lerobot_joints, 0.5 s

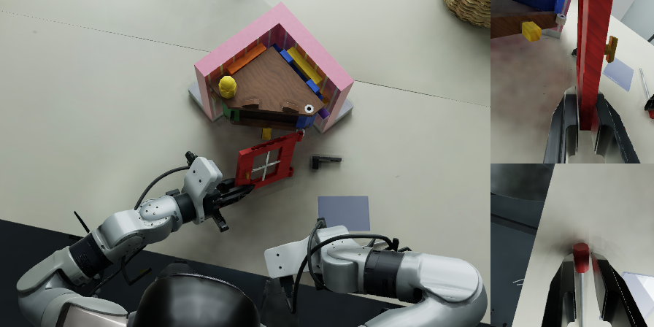R joints -83 -66 104 -44 25 54 36, 171 -136 13, -2 3 -100, 92 40 -1, 14. L joints -13 43 -34 -24 -57 22 -3, 268 2 59, 57 -77 -30, -68 -64 35, 9. Camera 77 -32 936, 25 5 -97, 20 -98 0
{"right_j1.pos": -82.6, "right_j2.pos": -65.6, "right_j3.pos": 103.9, "right_j4.pos": -44.5, "right_j5.pos": 24.8, "right_j6.pos": 53.7, "right_j7.pos": 36.4, "right_grip.pos": 16, "left_j1.pos": -12.6, "left_j2.pos": 43.1, "left_j3.pos": -33.6, "left_j4.pos": -23.8, "left_j5.pos": -56.7, "left_j6.pos": 21.9, "left_j7.pos": -2.8, "left_grip.pos": 11}

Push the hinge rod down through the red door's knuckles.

{"right_j1.pos": -86.6, "right_j2.pos": -65.0, "right_j3.pos": 100.5, "right_j4.pos": -44.8, "right_j5.pos": 28.1, "right_j6.pos": 55.4, "right_j7.pos": 39.3, "right_grip.pos": 0, "left_j1.pos": -12.6, "left_j2.pos": 43.1, "left_j3.pos": -33.6, "left_j4.pos": -23.8, "left_j5.pos": -56.7, "left_j6.pos": 21.9, "left_j7.pos": -2.8, "left_grip.pos": 0}
